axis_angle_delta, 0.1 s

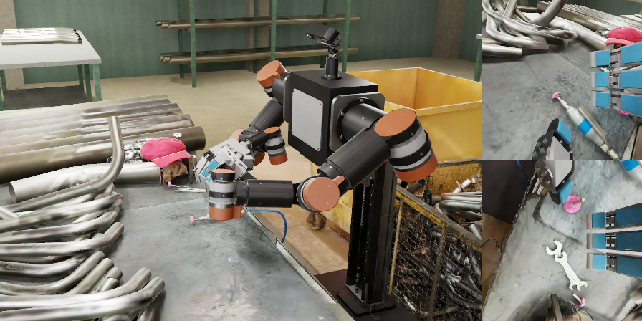R 374 -58 44, 1 -27 -96, -98 17 -6, 37, tips -99 -62 138, -100 -112 136, -74 -129 133, -48 -145 130. L 458 120 112, 62 -23 -75, -9 -97 22, 51, tips -103 62 138, -106 127 140, -78 140 137, -49 153 132. Camera 944 1679 823, -32 -88 -34, -94 34 0

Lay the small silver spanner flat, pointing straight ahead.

right position: 0.0 0.1 1.3; rotation: 0.81 -0.41 0.41 0.1; gripper: 4.0; thumb: 0.0 0.0 0.0; index: 0.0 0.1 0.0; middle: 0.0 0.1 0.0; ring: 0.0 0.1 0.0
left position: 0.0 0.0 0.0; gripper: 5.4; thumb: 0.0 0.0 0.0; index: 0.0 -0.1 0.0; middle: 0.1 -0.1 0.0; ring: 0.0 -0.1 0.0
